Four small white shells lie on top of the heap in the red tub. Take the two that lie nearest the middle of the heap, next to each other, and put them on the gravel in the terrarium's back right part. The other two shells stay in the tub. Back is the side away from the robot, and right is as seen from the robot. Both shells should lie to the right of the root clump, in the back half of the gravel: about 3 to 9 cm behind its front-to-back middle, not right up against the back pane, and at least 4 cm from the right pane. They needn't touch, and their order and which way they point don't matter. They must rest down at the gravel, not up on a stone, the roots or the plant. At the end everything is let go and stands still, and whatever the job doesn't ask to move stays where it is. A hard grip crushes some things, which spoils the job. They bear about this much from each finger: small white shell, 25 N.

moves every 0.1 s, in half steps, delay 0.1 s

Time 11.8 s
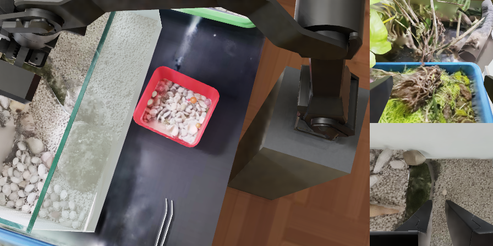C578 R446662317463591521534493594012 L433616212425561525531499595087

R542400476496496513508
R549404479500498512505
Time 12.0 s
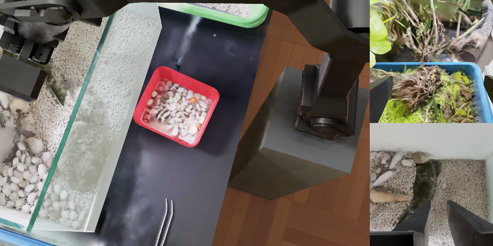C578 R451649314458589518532496595018 L433616212425561525531499595087

R553408478500498512500
R559412477500498514500
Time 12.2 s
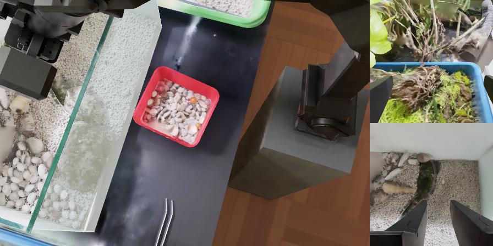C578 R456639312454587517531498595021 L433616212425561525531499595087

R563414477502500514500
R569420476502500514500
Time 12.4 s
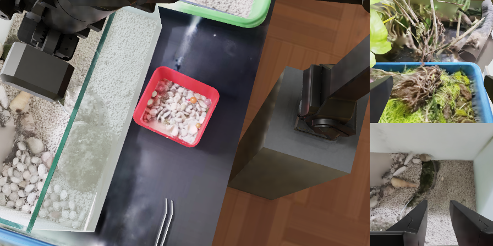C578 R462631309450585517531499595020 L433616212425561525531499595087

R571422475504500513500
R573424475504500513500
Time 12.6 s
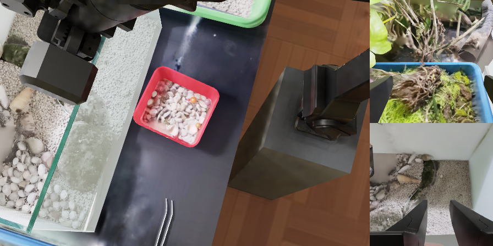C578 R469622307446582518531499595020 L433616212425561525531499595087

R575424475504500513500
R577426474502498514500
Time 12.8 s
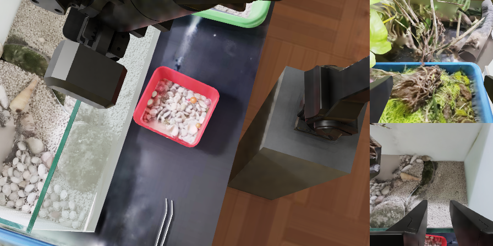C578 R476615304442579520531499595020 L433616212425561525531499595087

R577426474503500516500
R567438478504500513500
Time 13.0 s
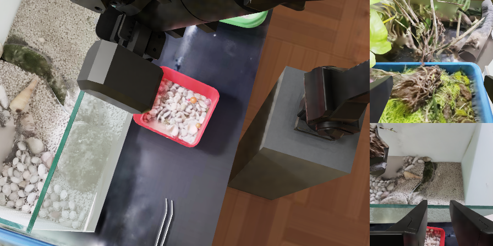C578 R483607301438576520530500595020 L433616212425561525531499595087

R558450484504500509500
R531474492
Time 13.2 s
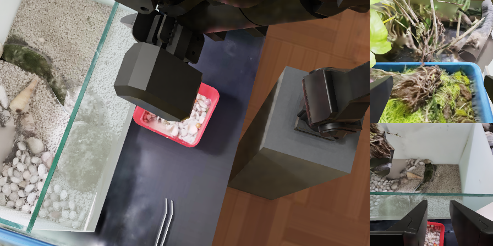C578 R489602299435573521531500595020 L433616212425561525531499595087

R512490498
hold
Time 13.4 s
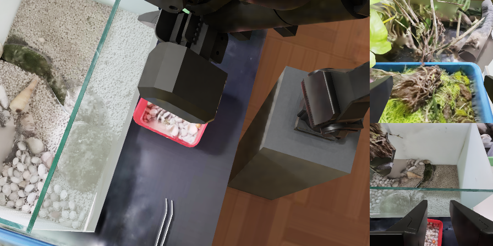C578 R493599299434572522530499595020 L433616212425561525531499595087

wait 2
R498506498
R495518495498500498500
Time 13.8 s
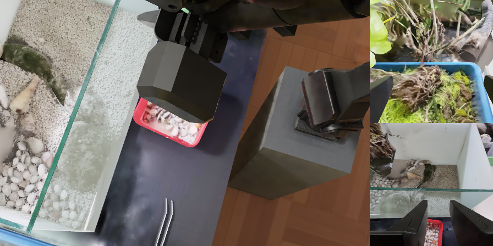C578 R493599299434572522531499595020 L433616212425561525531499595087

R493536493497502496500
R493552493497504492500
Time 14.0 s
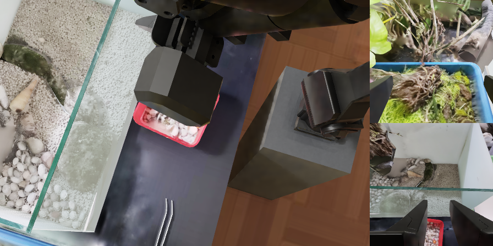C578 R492601298434572521530499595020 L433616212425561525531499595087

R492570489494504491500
R494586489494504491500
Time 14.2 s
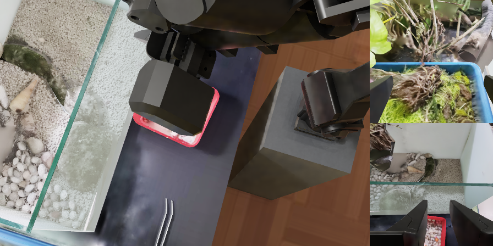C578 R491607297437575521532500595020 L433616212425561525531499595087

R498600488494504489500
R504610487494504487500
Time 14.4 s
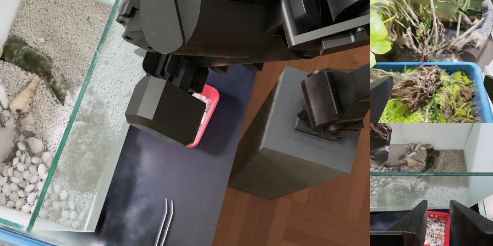C578 R491616296440577521533500594020 L433616212425561525531499595087

R510618488494506487500
R516622489494506487500
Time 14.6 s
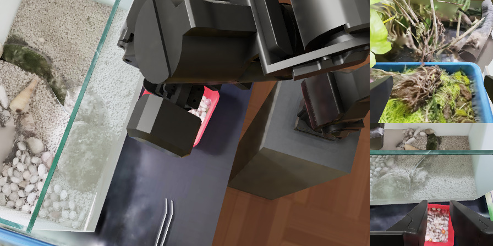C578 R491625295443580520534501594020 L433616212425561525531499595087

R525624492496506487500
R530622495496506487500
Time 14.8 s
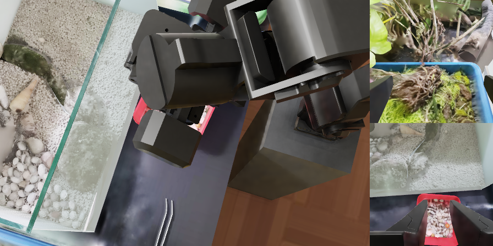C578 R493640294448583520537501593020 L433616212425561525531499595087

R534618498496506487500
R536606500496506489500
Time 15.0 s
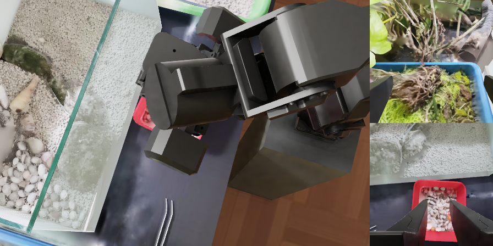C578 R497652293453586520539500592020 L433616212425561525531499595087

R537592502496506491500
R533576502497504492500
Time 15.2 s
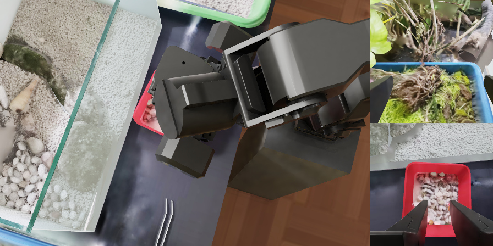C578 R500663293457588519540500592020 L433616212425561525531499595087

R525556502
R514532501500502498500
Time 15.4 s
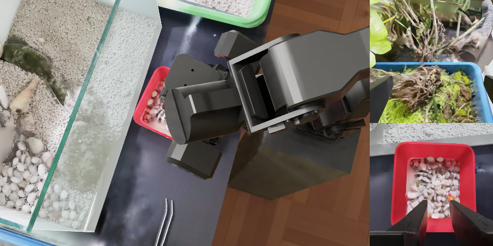C578 R503668294459589519541500591020 L433616212425561525531499595087

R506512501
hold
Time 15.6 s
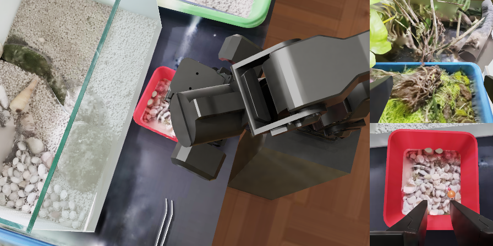C578 R505672294460590519542499591020 L433616212425561525531499595087

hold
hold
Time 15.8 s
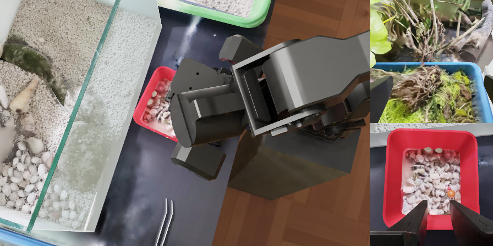C578 R505672294460590519542499591020 L433616212425561525531499595087

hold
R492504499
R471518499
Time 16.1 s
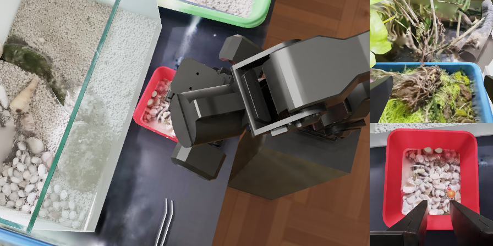C578 R505672294460590519542499591020 L433616212425561525531499595087

R451534499500500498500
R441546500
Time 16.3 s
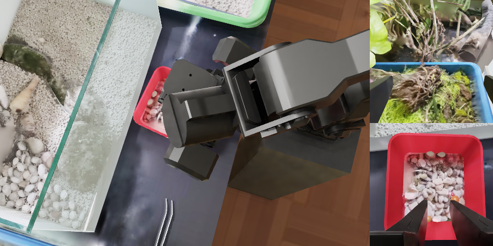C578 R501675294460590519543499590020 L433616212425561525531499595087

R448546503
R464534504500500498500
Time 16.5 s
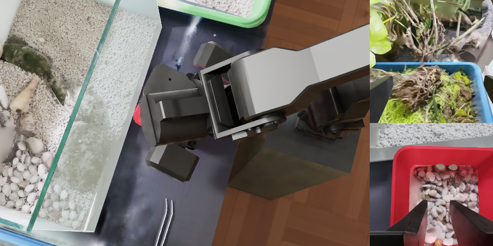C578 R495679294460590519543500590020 L433616212425561525531499595087

R486516502
R498504500
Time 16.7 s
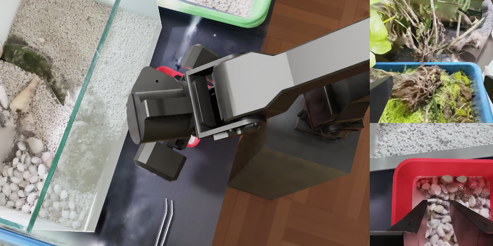C578 R492682294461590519543499590020 L433616212425561525531499595087

hold
hold
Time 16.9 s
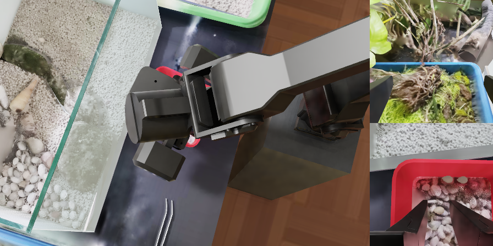C578 R492682294461590519543499590020 L433616212425561525531499595087

hold
R500500500500500500487
R500500500500500500487
hold
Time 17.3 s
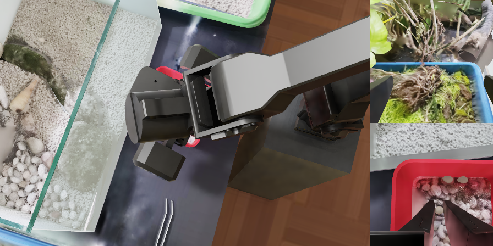C578 R492682294461590519543499590008 L433616212425561525531499595087

hold
hold
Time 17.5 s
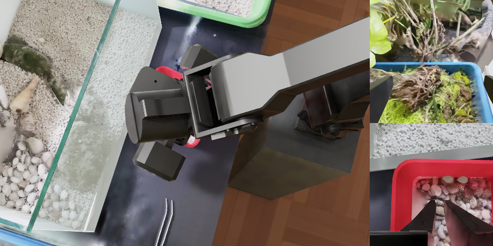C578 R492682294461590519543499590007 L433616212425561525531499595087

hold
R500492500
R500484500
R502462500
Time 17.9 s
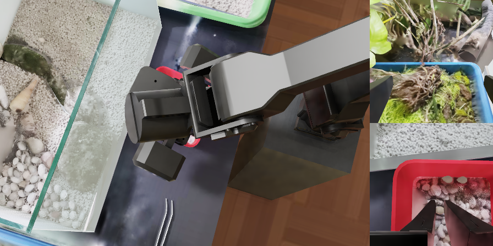C578 R492682294462590519543499590007 L433616212425561525531499595087

R504446499500500502500
R506420499501498504500
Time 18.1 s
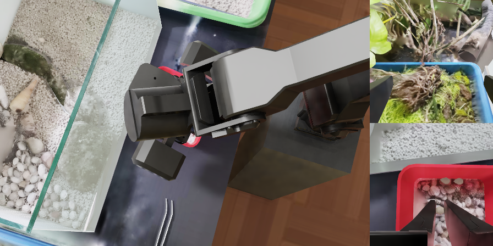C578 R493677294461590519542499591007 L433616212425561525531499595087

R506406501501496504500
R507400505503494506500
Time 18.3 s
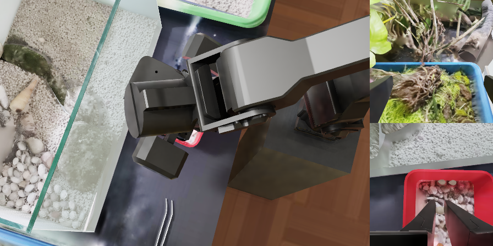C578 R493669294460590519542500591007 L433616212425561525531499595087

R505398505503494506500
R505398507503492506500
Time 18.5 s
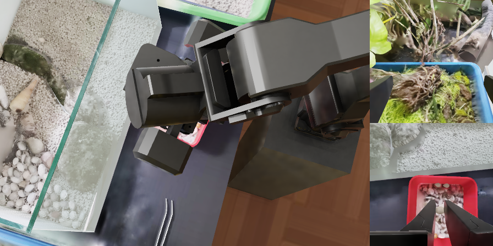C578 R493662294459589519540500592007 L433616212425561525531499595087

R506400509503490506500
R498402513501490508500
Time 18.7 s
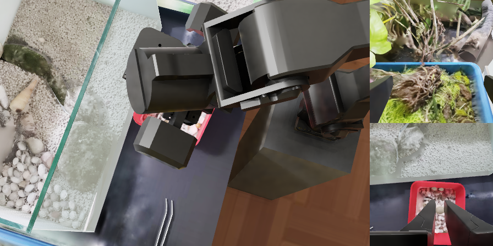C578 R494649295456588518537499593007 L433616212425561525531499595087

R490402514501492508500
R478402516501494508500
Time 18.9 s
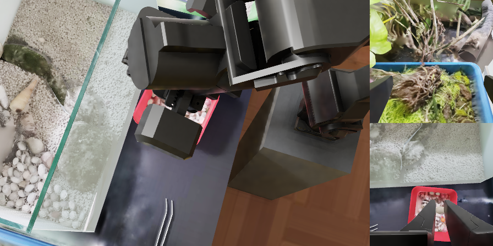C578 R494641296454587518535500594007 L433616212425561525531499595087

R471406517503496506500
R461408521503496508500
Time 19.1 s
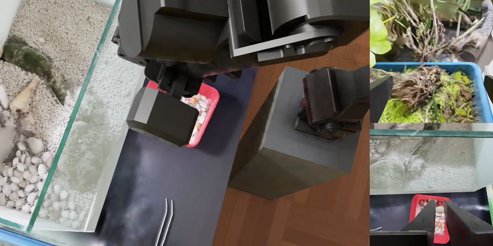C578 R491629298450585517533500595007 L433616212425561525531499595087

R457412522503496508500
R459426520501498506500
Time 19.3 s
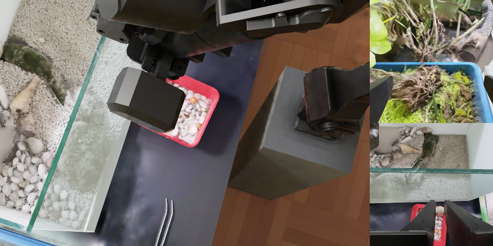C578 R487620301448584518532500595007 L433616212425561525531499595087

R460438517501500506500
R477466508
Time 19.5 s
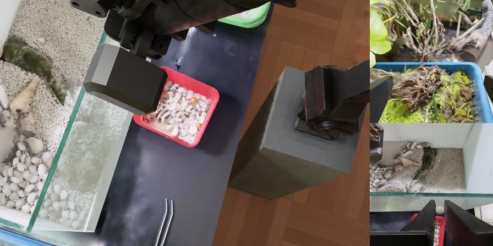C578 R484614302446583518531500595007 L433616212425561525531499595087

R492488501
hold
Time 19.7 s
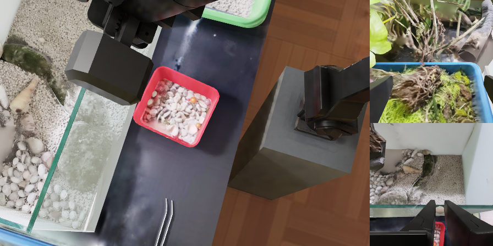C578 R481610303445582518531500595007 L433616212425561525531499595087

hold
hold
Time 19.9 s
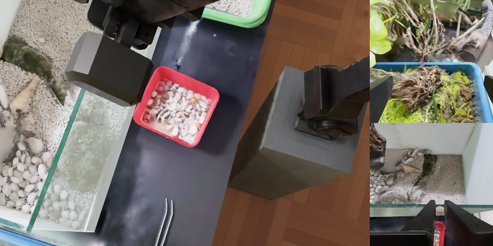C578 R481610303445582518531500595007 L433616212425561525531499595087

R488510502502500498500
R455536510503502493500
R414576521502504489500
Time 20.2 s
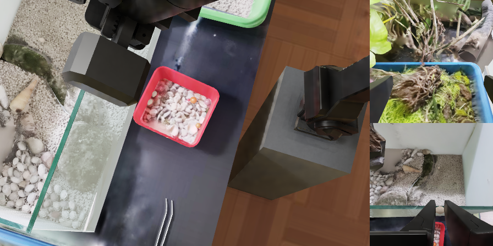C578 R479611304446582518531499595007 L433616212425561525531499595087

R388616532503504485500
R381648541505506483500
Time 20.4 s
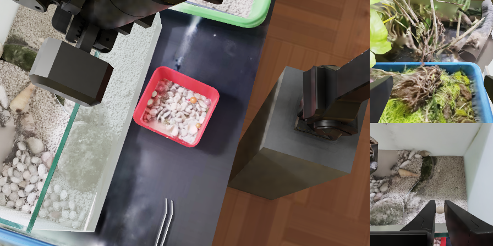C578 R469620306450584520533497594007 L433616212425561525531499595087

R394668545505506483500
R415676548505506483500
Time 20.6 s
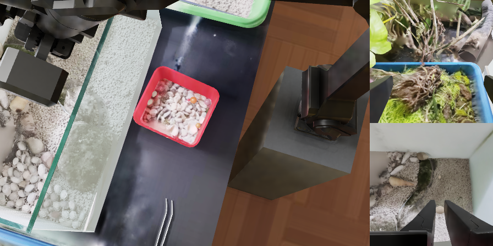C578 R458636310456587522534494594007 L433616212425561525531499595087

R440666541503504485500
R465636533502504487500
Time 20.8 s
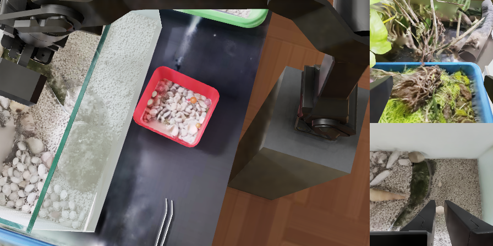C578 R450654315461589524535490593007 L433616212425561525531499595087

R485586519503502491500
R495534509
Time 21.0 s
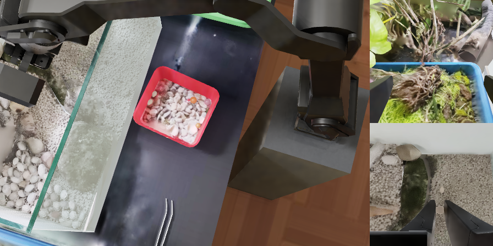C578 R447666318465590525536488592007 L433616212425561525531499595087

R498506502
hold
